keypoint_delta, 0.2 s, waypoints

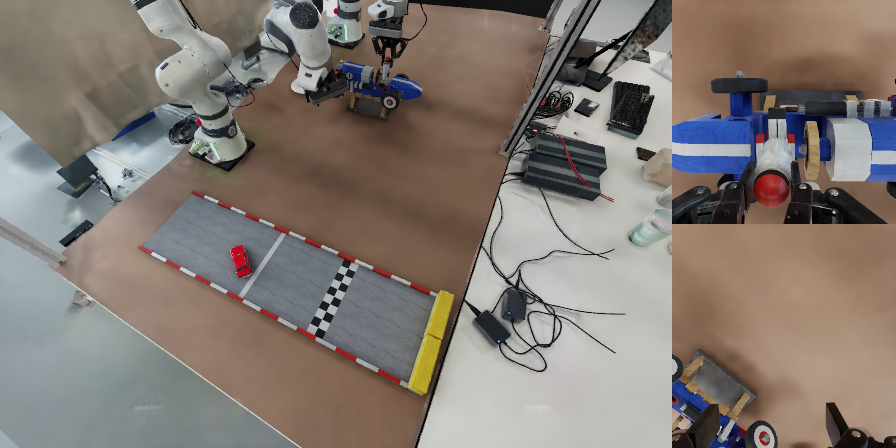R -33 637 952, 14 91 40, -93 25 -25, 88. L 193 650 1207, 1 100 -1, -91 1 41, 32. Camera 869, -1 83 56, 100 2 0

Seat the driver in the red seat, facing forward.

R479504503500509483508505483 L501502497526499486467500512
